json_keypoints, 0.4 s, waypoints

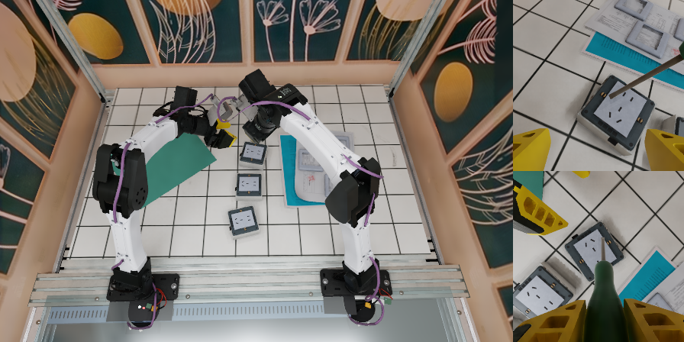R 395 -32 214, 39 18 -90, 69 -71 15, 24. L 454 57 129, 20 -80 -57, -92 -35 17, 63. Camera -142 -20 933, 49 -1 -87, -2 -100 0
{"right": {"points": [348.5, -54.2, 322.1, 379.3, -16.6, 210.1, 410.1, -48.0, 216.9]}, "left": {"points": [429.8, 153.1, 196.5, 415.1, 42.7, 135.5, 492.2, 71.6, 121.7]}}

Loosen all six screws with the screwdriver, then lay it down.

{"right": {"points": [346.8, -57.6, 311.3, 383.2, -35.4, 198.7, 396.9, -49.5, 202.1]}, "left": {"points": [440.7, 147.6, 171.2, 402.4, 42.9, 110.1, 484.3, 55.1, 95.7]}}
